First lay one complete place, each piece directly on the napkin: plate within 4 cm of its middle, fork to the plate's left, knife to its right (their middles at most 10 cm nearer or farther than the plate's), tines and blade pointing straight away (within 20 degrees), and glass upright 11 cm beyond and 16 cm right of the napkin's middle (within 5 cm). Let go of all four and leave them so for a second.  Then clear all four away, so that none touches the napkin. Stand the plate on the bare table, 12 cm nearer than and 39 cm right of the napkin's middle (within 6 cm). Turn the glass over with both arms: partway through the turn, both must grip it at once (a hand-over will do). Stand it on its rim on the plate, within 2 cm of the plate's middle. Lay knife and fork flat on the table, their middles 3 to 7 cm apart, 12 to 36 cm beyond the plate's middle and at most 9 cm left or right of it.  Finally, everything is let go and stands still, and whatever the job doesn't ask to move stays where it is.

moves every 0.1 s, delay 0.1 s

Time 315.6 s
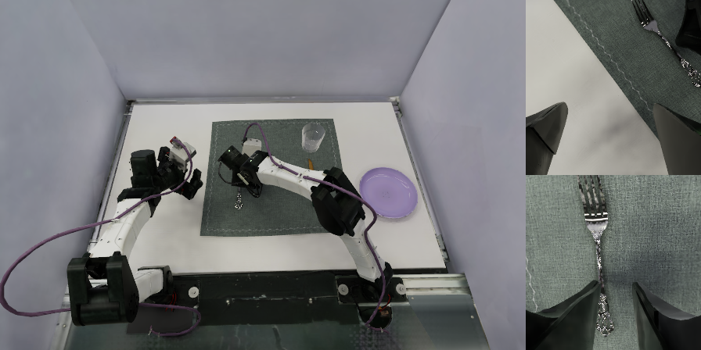C559 R483731380495585552599510494033 L442705370546555570581506442091

R492497493498494493500 L497491500502498494500
R492497493498495494500 L497492500502498494500
R491496494498495494500 L496492500502498494500
R490497495498495495500 L496492500502497494500
R492497494499496495500 L497492500502498495500
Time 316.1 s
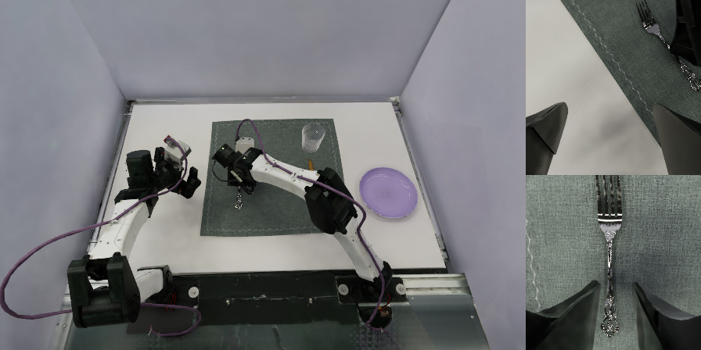C559 R480731381495586550600506499033 L441705370546554571583502444091

R496497493499497495500 L498492500502499496500
R498496492499497496500 L499492501503500497500
R498495493500498497500 L500493501503500497500
R498495493500498497500 L500493501503501497500
R498495493 L500493501503501497500
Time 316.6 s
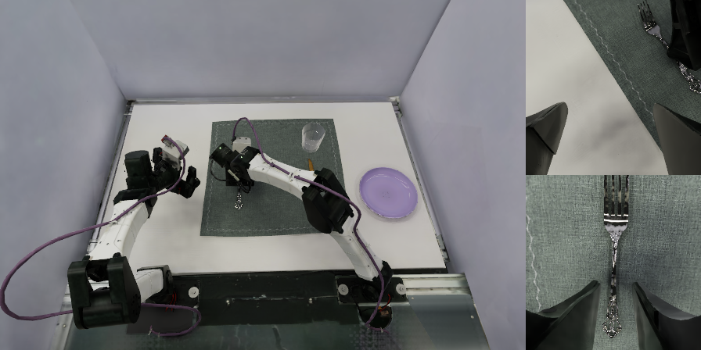C559 R479731381496587549600504501033 L440704370546553571584500446091

R498495494 L500493500503501498500
R498495493 L499493501503501498500
R498495493 L499494501503500498500
R498495493 L499493501503500498500
R498495494 L500494501503500498500
R498495494 L500494500502501498500
R497495495 L499494501503501498500
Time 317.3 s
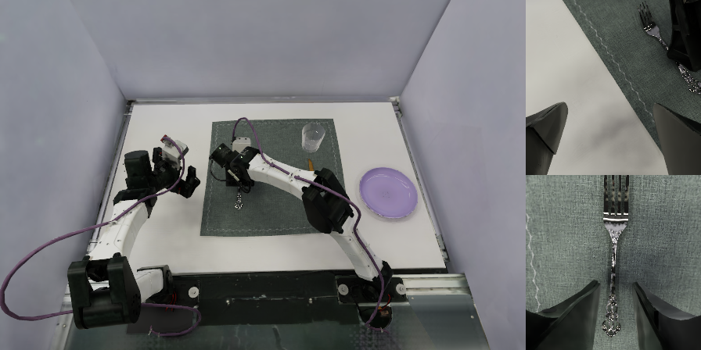C559 R479731380496587549600504502033 L440704370546553571584500446091

R498496496 L499494500502501498500
R499496497 L499494500502500498500
R499497497 L500494501502500498500
R499497497 L500494501503501498500
R499497497 L500494500503501498500
R499497497 L500494500
R499497498 L500494501
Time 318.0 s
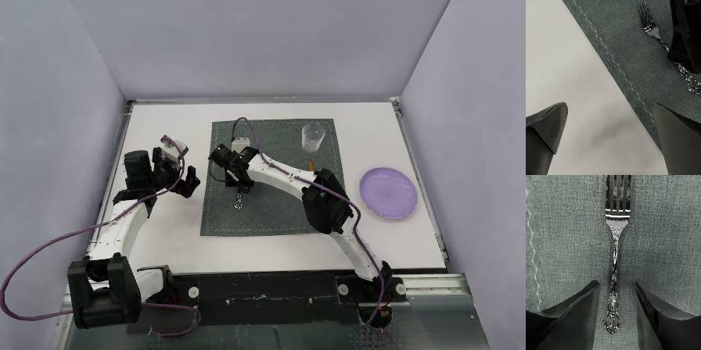C559 R479731380496587548600503502033 L440704370546553571584499446091

R499498499 L499494501
R500498499 L499494501
R500498499 L499494501
L500494501
L500494501
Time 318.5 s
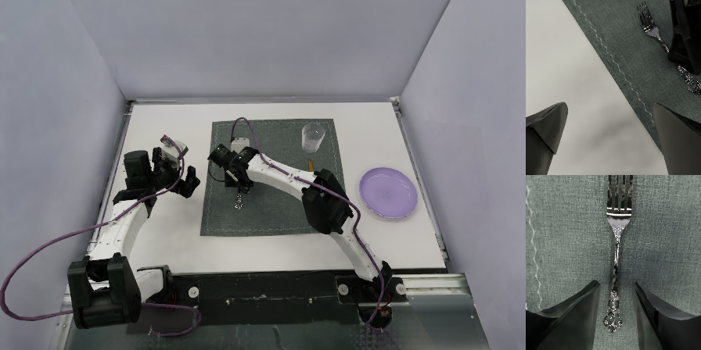C559 R479731380496587548600503503033 L440704370547552571584499446091

L500495500
L500495500
L500496500
R500498502 L500496500
R501499502 L499496500
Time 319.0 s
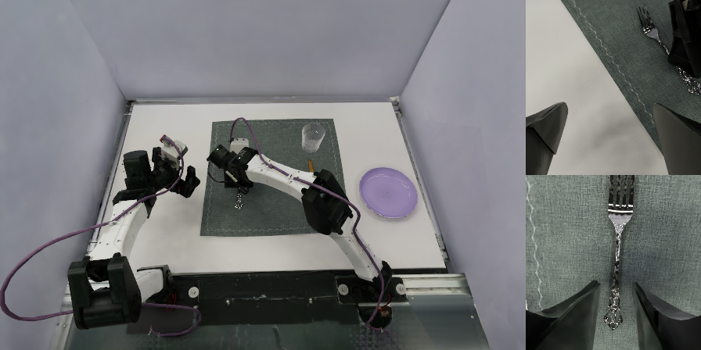C559 R478730379496587548600503503033 L440704370547552571584499445091

R501500502 L499496500
R501504502 L499496500
R500507502499502499500 L500496500
R499509502 L500496500
R499510502499502498500 L500496500
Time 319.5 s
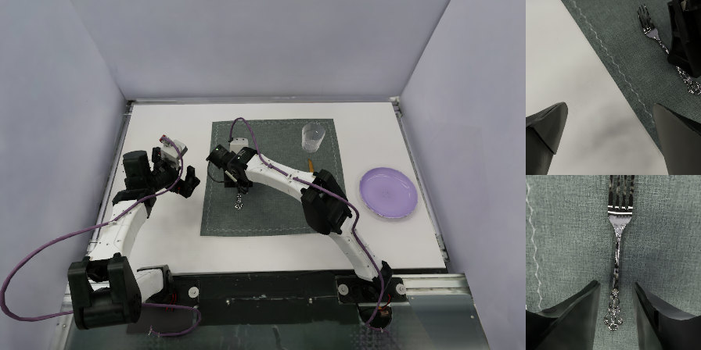C559 R478731379497587548600502503033 L440704370547551572584499445091

R501511501 L500496500
R500509501 L500497500
R500508501499502499500 L500497500
R500508501 L500497500
R499509501 L500497500
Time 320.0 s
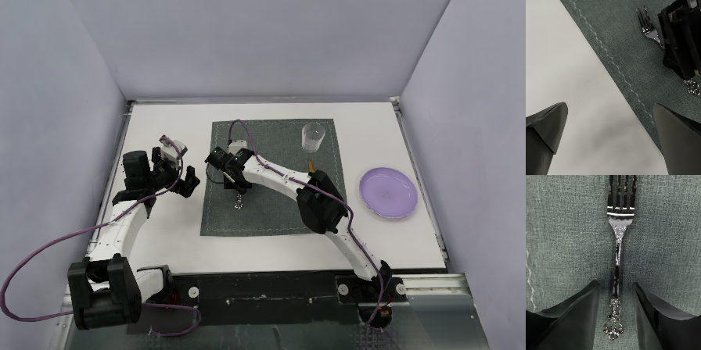C559 R478734380499588547600499503033 L440703370547551572584499445091

R501510500 L500497500
R501510500499502500500 L500498500
R500509500
R500512500
R500512500
